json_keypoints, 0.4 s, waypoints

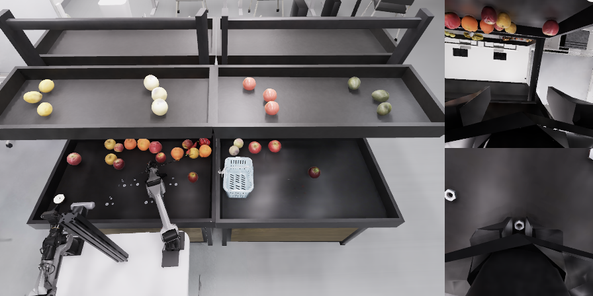R 454 -131 14, -2 0 -100, -35 94 0, 18. L 182 312 276, 99 8 -15, -9 99 -9, 86. Camera -445 -565 1627, 60 -2 -80, -4 -100 0
{"right": {"points": [455.8, -130.7, 134.1, 460.5, -148.6, 14.0, 447.4, -113.0, 14.2]}, "left": {"points": [63.6, 303.3, 294.3, 176.9, 364.9, 270.9, 186.6, 260.0, 280.8]}}

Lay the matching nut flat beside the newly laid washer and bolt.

{"right": {"points": [450.4, -132.2, 144.3, 453.6, -143.7, 24.3, 444.9, -120.5, 24.4]}, "left": {"points": [63.6, 303.2, 294.4, 176.9, 364.9, 271.0, 186.6, 260.0, 281.0]}}
